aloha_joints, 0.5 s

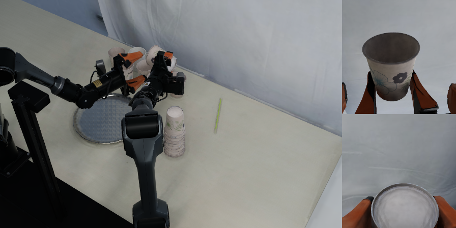R joints 30 98 -59 44 -39 55, 455 -66 278, 98 20 -8, -8 -3 -100, 55. L joints -48 101 -50 -29 -55 -69, 386 2 278, 91 -40 10, -9 5 99, 96. Camera -496 -666 1215, 59 36 -72, 53 -85 0
[-0.842, 1.766, -0.881, -0.499, -0.956, -1.205, 0.96, 0.521, 1.716, -1.021, 0.772, -0.687, 0.951, 0.55]

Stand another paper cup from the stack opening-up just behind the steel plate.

[-0.845, 1.766, -0.865, -0.510, -0.969, -1.197, 0.96, 0.526, 1.712, -1.017, 0.773, -0.687, 0.951, 0.49]
